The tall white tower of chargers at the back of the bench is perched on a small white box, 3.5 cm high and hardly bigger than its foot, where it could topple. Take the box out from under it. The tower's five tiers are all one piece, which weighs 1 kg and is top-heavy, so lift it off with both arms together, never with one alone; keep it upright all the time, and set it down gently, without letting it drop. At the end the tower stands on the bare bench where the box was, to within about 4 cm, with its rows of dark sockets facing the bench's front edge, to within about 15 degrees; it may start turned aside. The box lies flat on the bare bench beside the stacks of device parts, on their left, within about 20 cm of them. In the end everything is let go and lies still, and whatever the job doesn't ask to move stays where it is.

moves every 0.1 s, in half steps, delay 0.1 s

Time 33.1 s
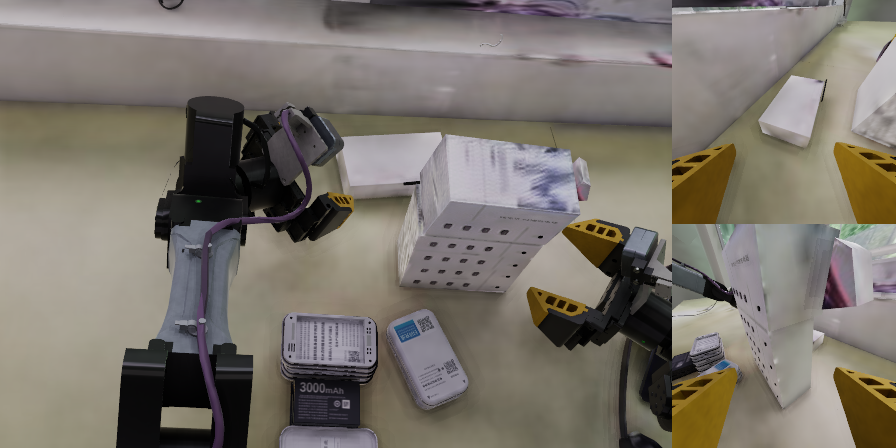C561 R586688344416506555555505583092 L526702375580535549551503414092

R493478490507500496500 L476494501493496498500
R493478490507500496500 L476494501493498498500
R494480491507500496500 L476492501493498498500
R497488494 L476492501494498497500
L477492500494496497500
R500504497 L477494500494496497500
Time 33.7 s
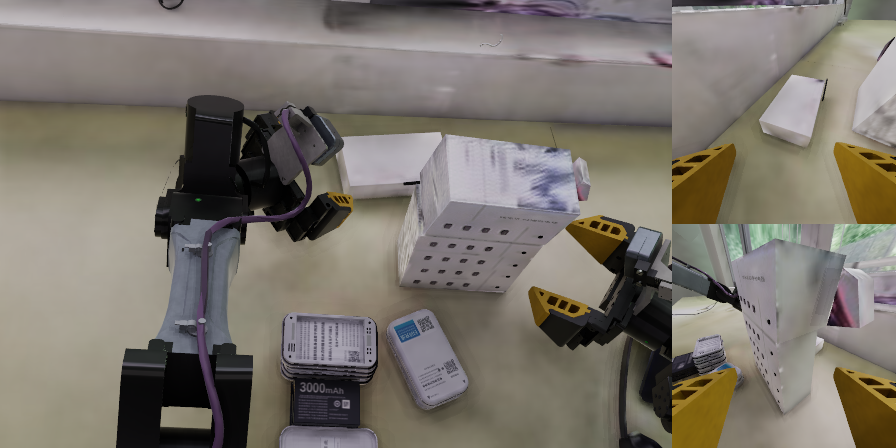C561 R585685343416505555555500584092 L526702375580535549551503414092

R500504500 L477494500494496497500
L477494500493498496500
L477494500493498496500
L477494500493498496500
L477492500494498497500
L479492498494498497500
L482492498494498497500
L487492498494498497500
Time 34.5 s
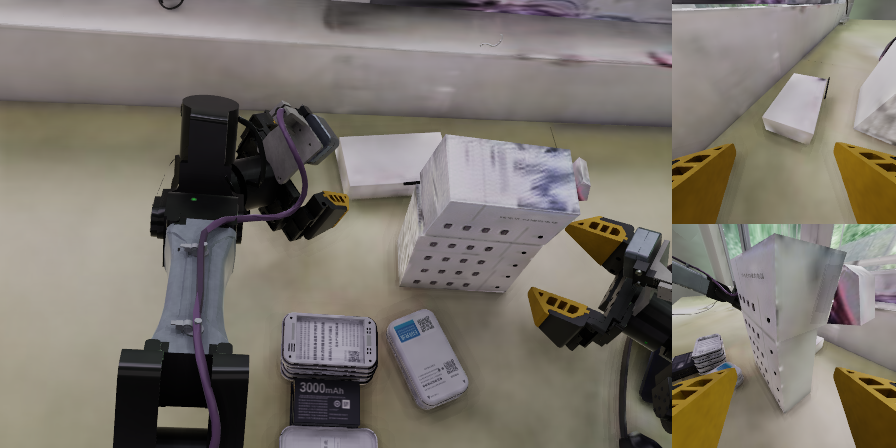C561 R585685343417506555555501584092 L524702375579536549552503415092

L490492498494500497500
L492492497494500497500
L490492498
L492492497
L490492498
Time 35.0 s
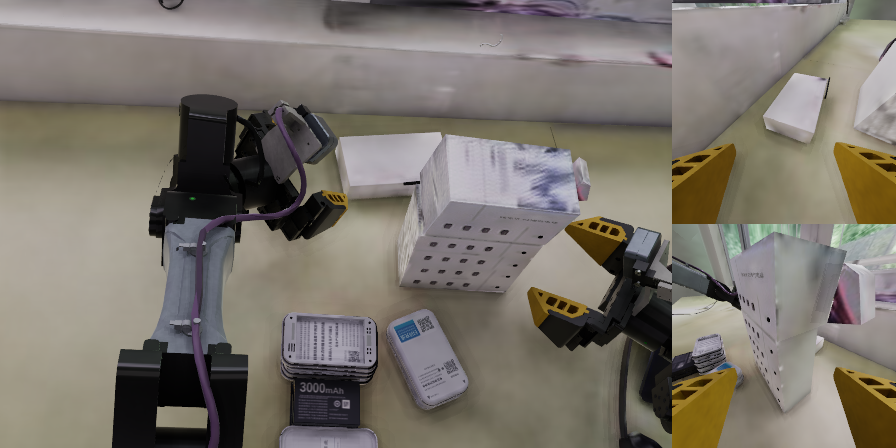C561 R585685343417506555555501584092 L524702375579536549552502415092

L490492498
L500502503
L510512507496498496500
L525530515496496496500
L538544522497494497500
L552534528
L559518529
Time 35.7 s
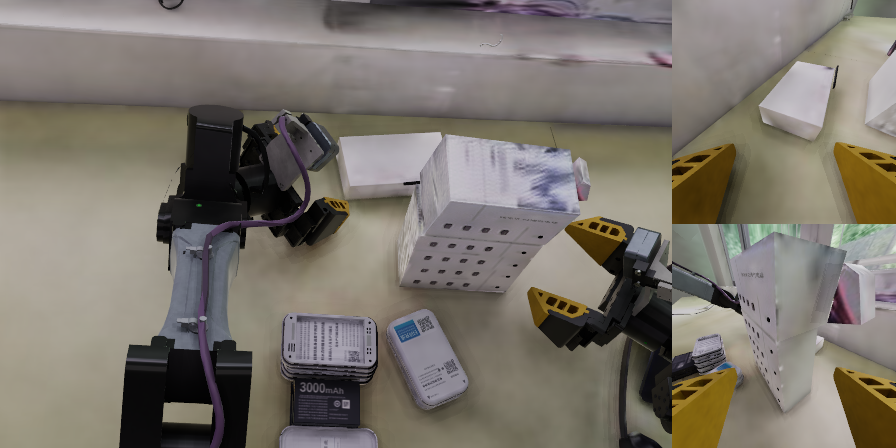C561 R585685343417506555555501584092 L527710376579538549553500415092

L553496529504496496500
L546494525501494496500
L535496522500494497500
L528496517499494496500
L515496513497496497500
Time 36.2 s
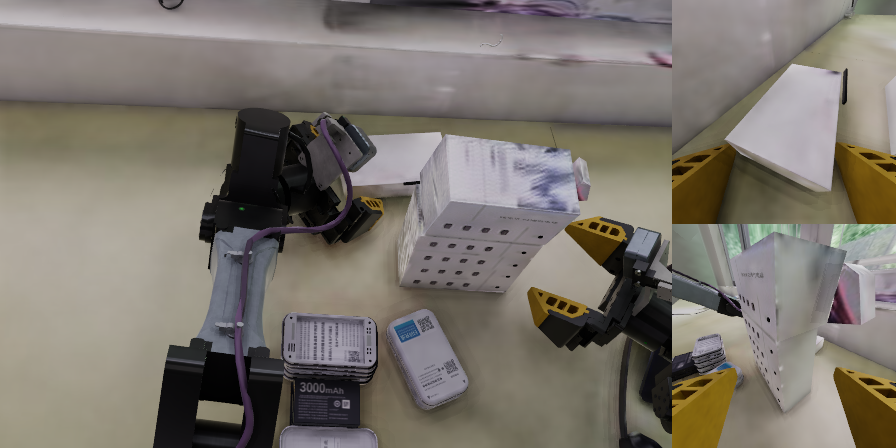C561 R585685343417506555555501584092 L538712380579536550553502415092

L504498507497496497500
L500498506496496499460
L499498501496496499460
L499498501496496499460
L499498501496496499460
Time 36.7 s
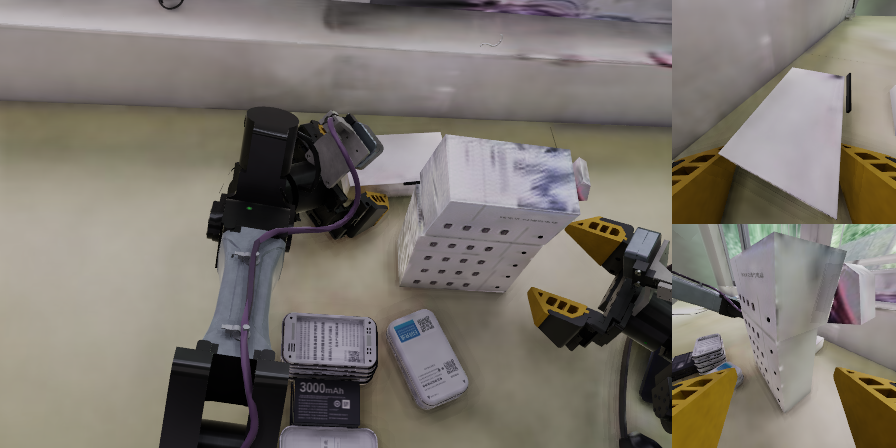C561 R585685343417506555555501584092 L539712381579536551553503415086

L499498501496496499460
L489472494496496499490
L478444485
L469418477
L465392473
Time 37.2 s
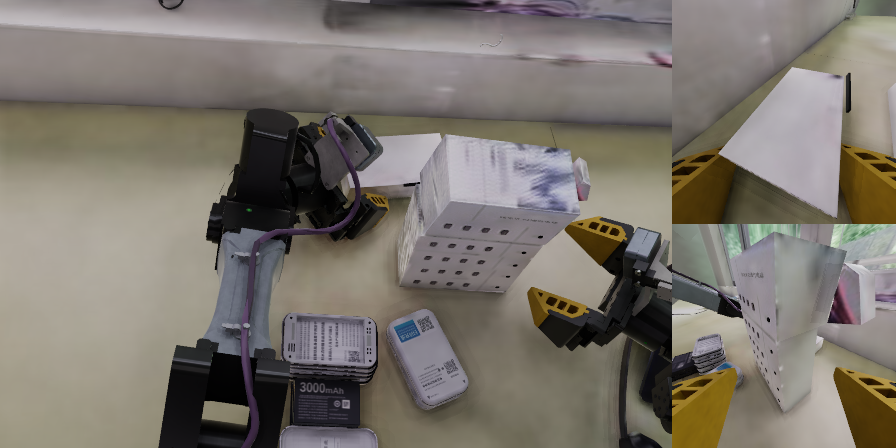C561 R585685343417506555555501584092 L539712380578537550554501416085

L471394484
L476398495507500496490
L484404504513502496490
L491414503511502497490
L493414501511502497490
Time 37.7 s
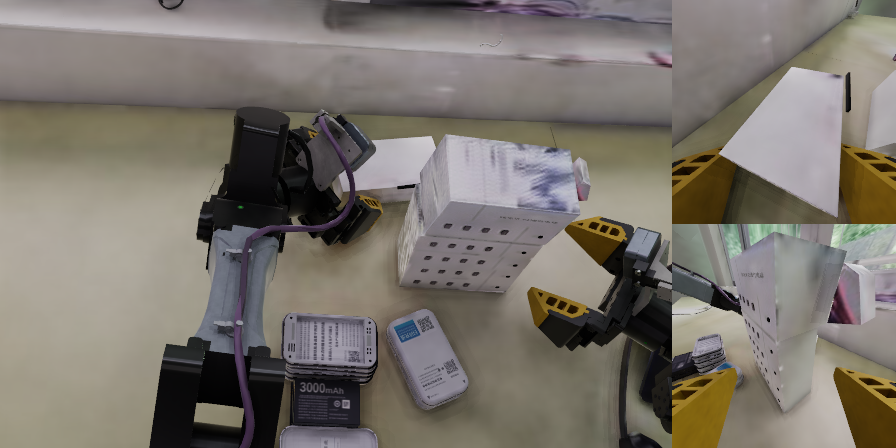C561 R585685343417506555555501584092 L536709376577540549555497417085

L494414503513502496490
L493412504514502497490
L493412504516502496490
L494410506516502496490
L494410506516504496490
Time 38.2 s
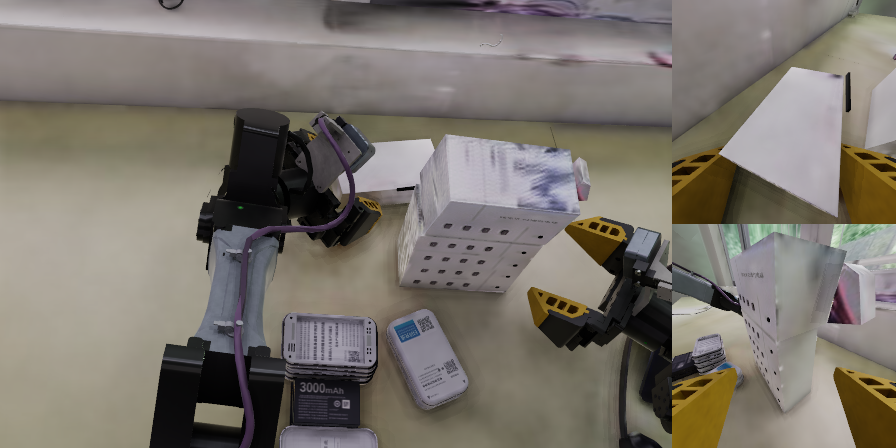C561 R585685343417506555555501584092 L536710376577541549555495417085

L494404508516502496490
L494404508516502496490
L494404508516502496490
L494404508516502496490
L494404508516504496490
L494408508516504496490
L496418507516504496490
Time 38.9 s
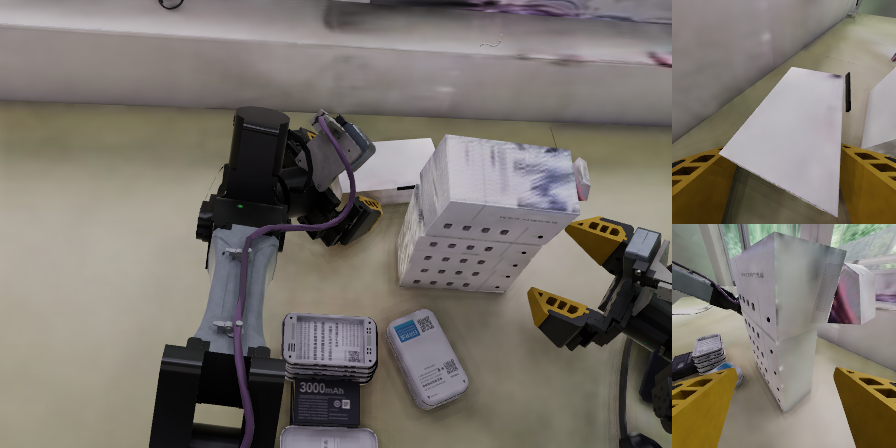C561 R585685343417506555555501584092 L535708376577541549555496417085

L497432506513504496490
L500440503513504496490
L501442504511504497490
L501442504511504497490
L500442503511504497490
L501442504513504496490
L501442504513504496490
L501442504513504496490
L486442497513502496490
L473442490513502496490
L449446477511500497490
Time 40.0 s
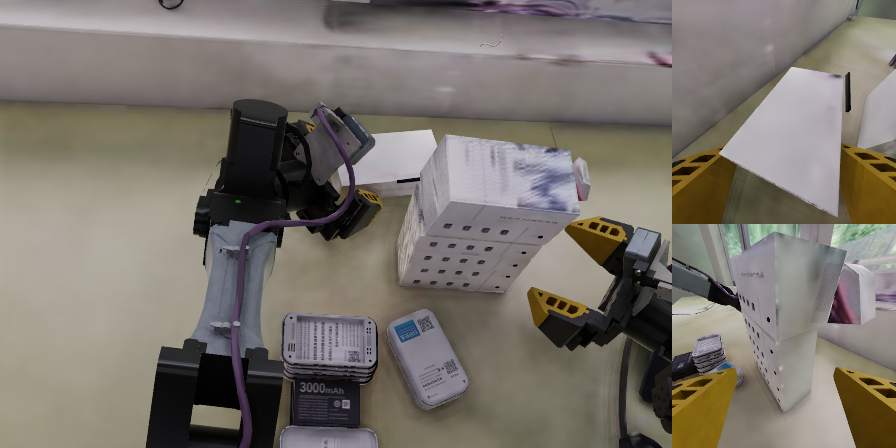C561 R585685343417506555555501584092 L534705376577540550556496417085

L431452472513498496490
L428460469514498497490
L428464469516500496490
L433464468517500497490
L434462464517502497490
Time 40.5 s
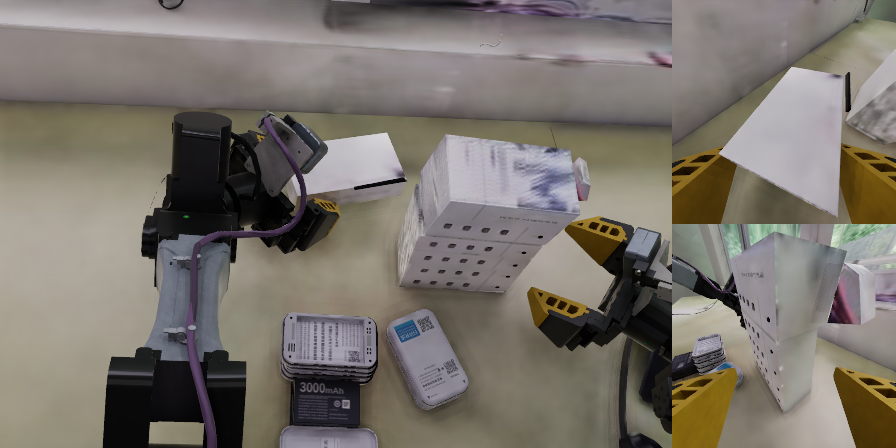C561 R585685343417506555555501584092 L519702369573541554561495421085

L458462474517504497490
L457460475517504497490
L452462471517504497490
L438468459514504497490
L454470472514504497490
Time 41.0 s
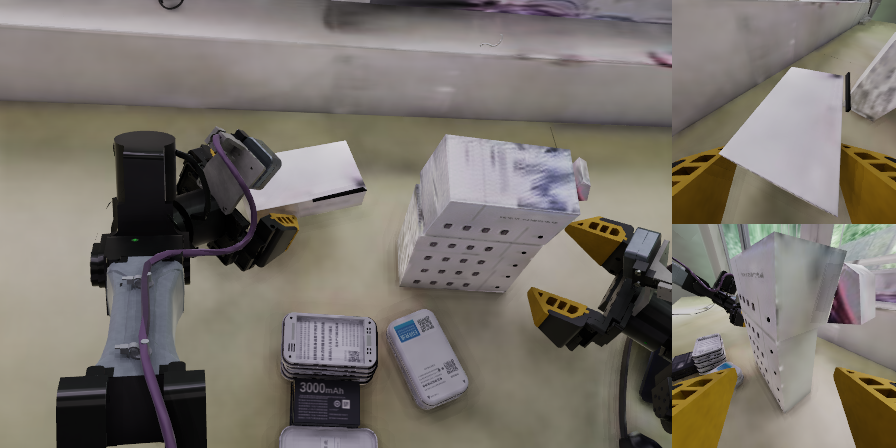C561 R585685343417506555555501584092 L507700363571540558564495424085

L454472467516502499490
L460476453514502500490
L460478441513502499490
L463476436513500499490
L459476431516498499490
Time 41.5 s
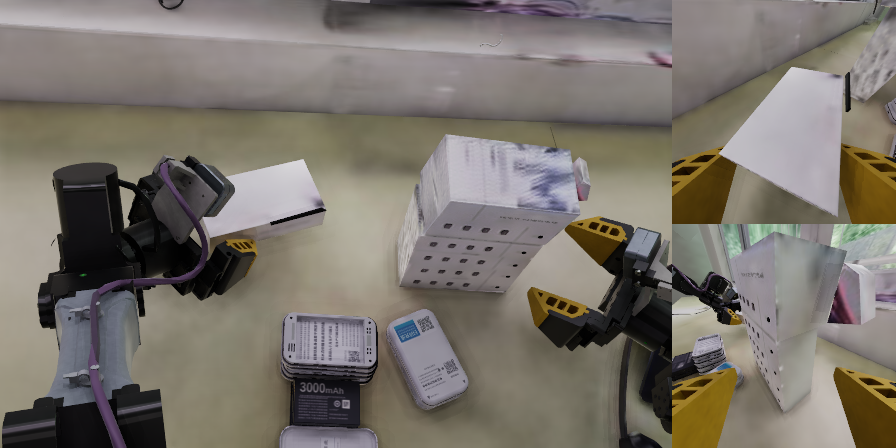C561 R585685343417506555555501584092 L495700353568540561568495427085

L463482424516498499490
L469484425516498499490
L470484426514498500490
L470484426514498500490
L482482450516500502490
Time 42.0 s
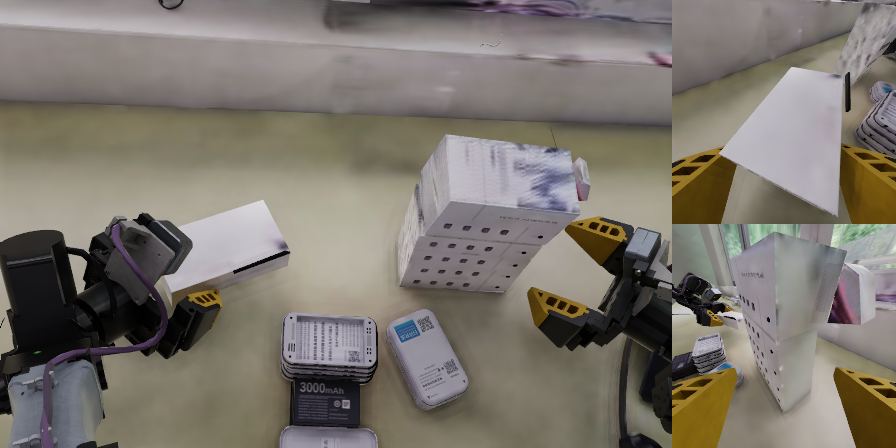C561 R585685343417506555555501584092 L486701337563540567574495433085

L484486449514500500490
L483492442514500500490
L480496425511500500490
L479502418511500500490
L489504419514502500490
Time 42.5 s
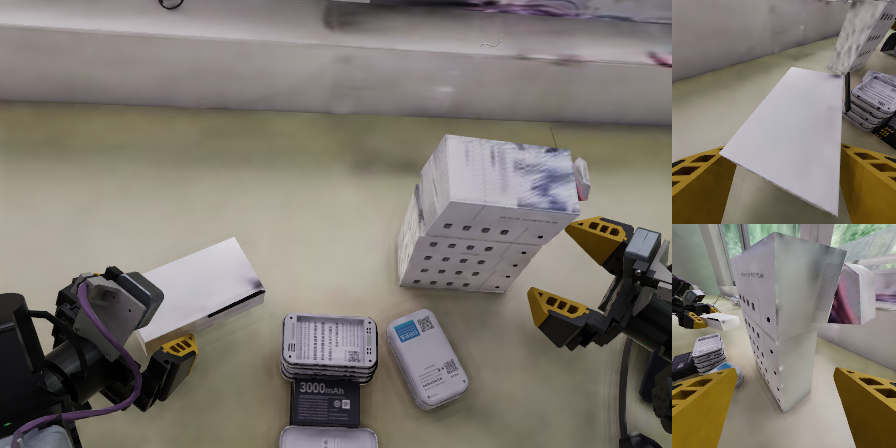C561 R585685343417506555555501584092 L480701324558540571578497438085

L501508424513506499490
L511516428513508499490
L514516437511510500490
L517516442511510500490
L515508458511510500490
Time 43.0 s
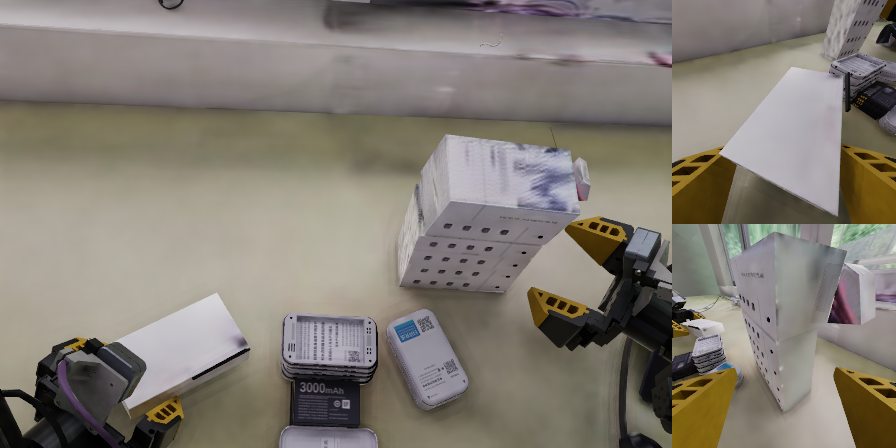C561 R585685343417506555555501584092 L478706309556540573580497440085

L515510469513510499490
L513512479513510499490
L513516482510508499490
L513522482507508496490
L514528480503508494490
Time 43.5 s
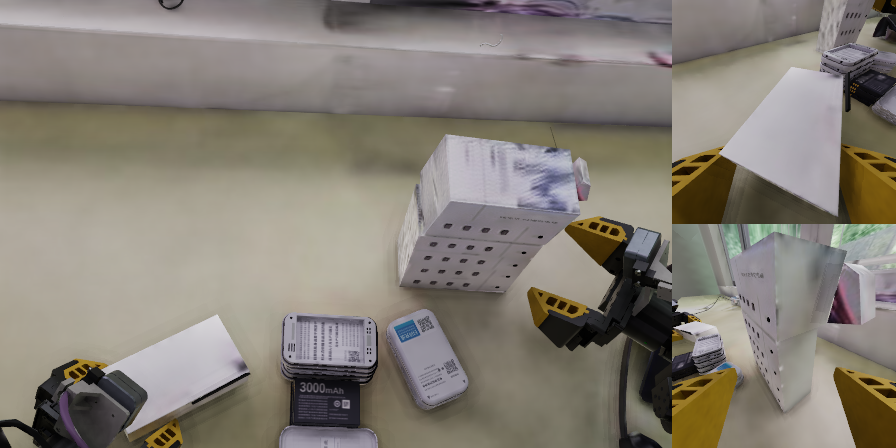C561 R585685343417506555555501584092 L478708305555538574580502439085

L516528482502508493490
L517530483500508492490
L516532485500508492490
L516534485500508492490
L517528483500506492490
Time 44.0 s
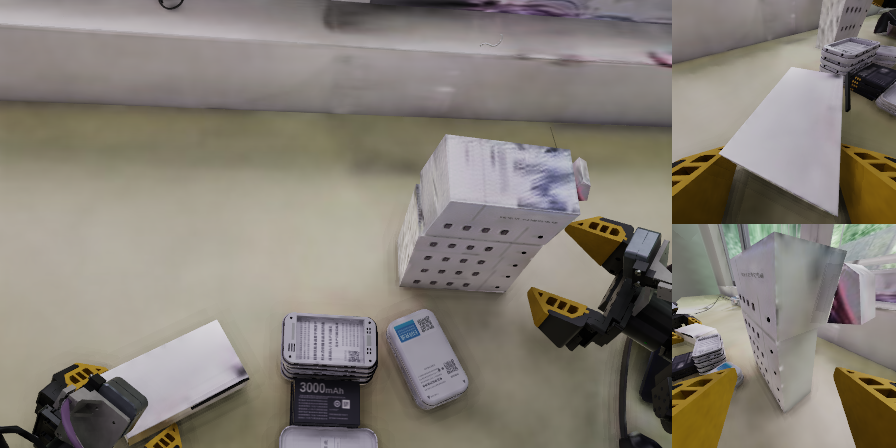C561 R585685343417506555555501584092 L478710305556538574579503439085

L516522485500506492490
L516516485500506492490
L516516485500506492490
L516518485497506491490
L517518483497506491490
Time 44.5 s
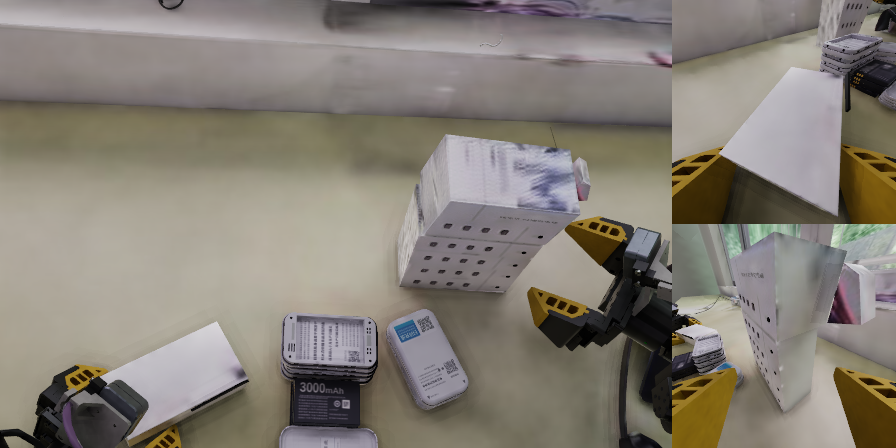C561 R585685343417506555555501584092 L478711305555537575579505439085

L517518483496506490490
L517518483496506490490
L517518483496506490490
L517518483496506490490
L517518483496506490490
L516518485497506491490
L510512490499504493490
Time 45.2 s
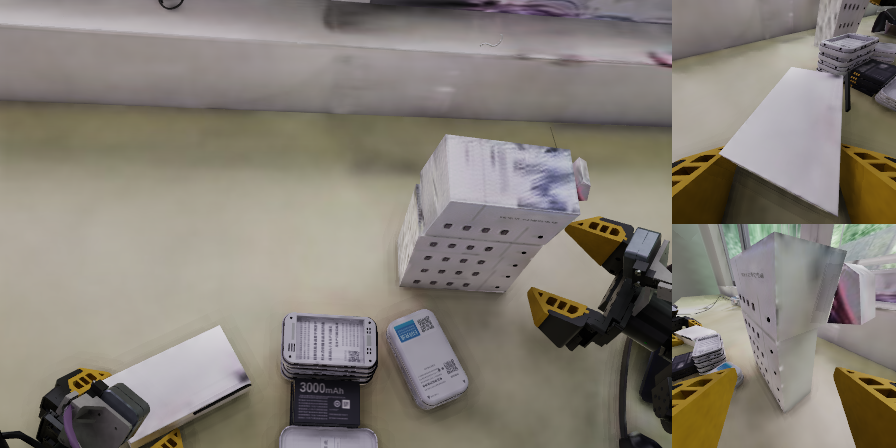C561 R585685343417506555555501584092 L479712304557536574578502438085

L506508494
L503508494
L503508494
L503510494
L503508494
L503508494
L503510494
L503508494
L503508494
L503508494
L503508494
L503508494
L503510494496500499514
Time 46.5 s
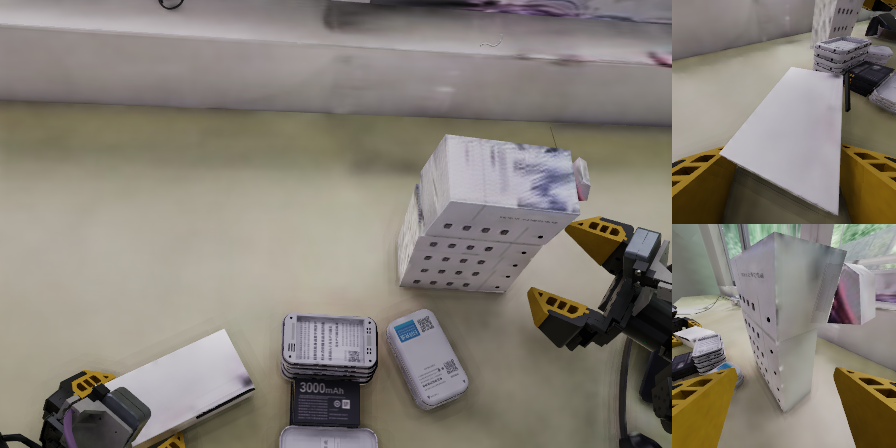C561 R585685343417506555555501584092 L480712303559535573578502437085

L501508496496500499509
L501508496497500500508
L500506497
L500508497
L499506499
L499494496
L497480494
L494446491
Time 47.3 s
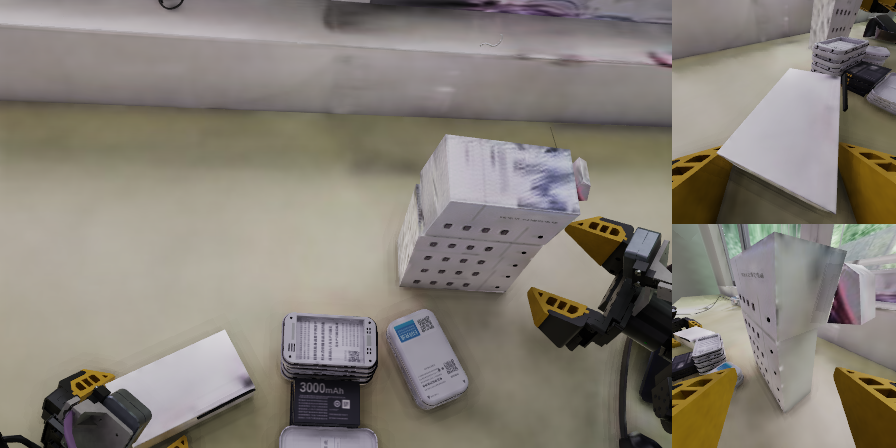C561 R585685343417506555555501584092 L480712303559534573577501436092

L493412490
L510390502500502500500
L529392513499504496500
L552418525497506491500
L567438532496508487500
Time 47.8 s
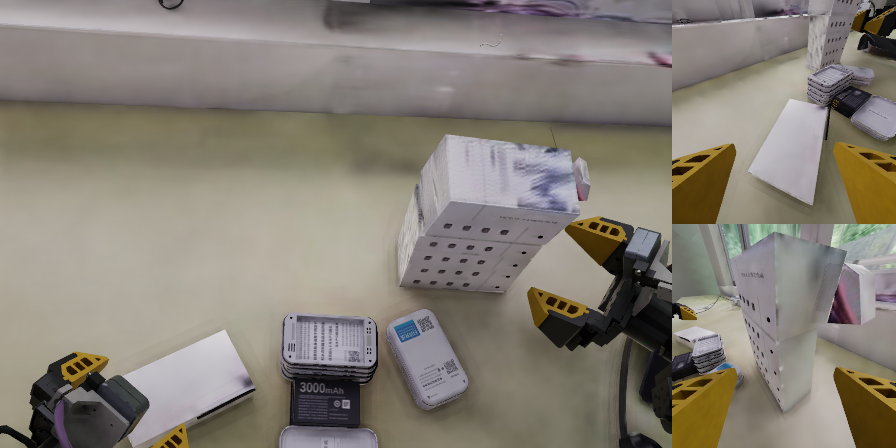C561 R585685343417506555555501584092 L481696304560532574576505436092

L566448539497506489500
L557442550502502493500
L553434560509498497500
L547430566514496500500
L550438569516494499500
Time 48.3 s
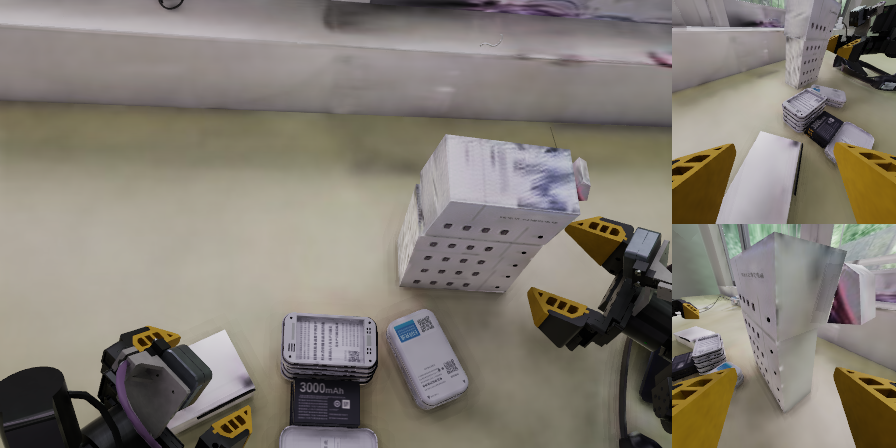C561 R585685343417506555555501584092 L498691308570529565569495428092

L551446573516494499500
L548456573516494499500
L550470574514494497500
L552476574514492497500
L551476573516492496500
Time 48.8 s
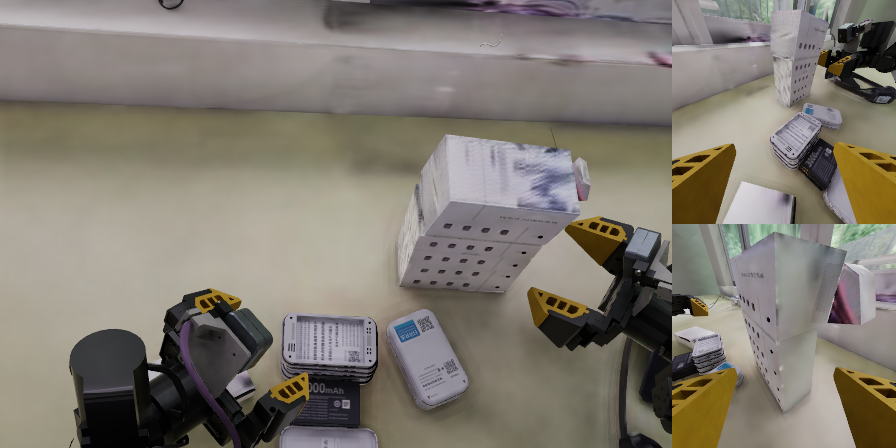C561 R585685343417506555555501584092 L511687316575523562564495423092

L554472576518492496500
L555470577520492495500
L554468576520492495500
L557470576520494495500
L560470576520492495500
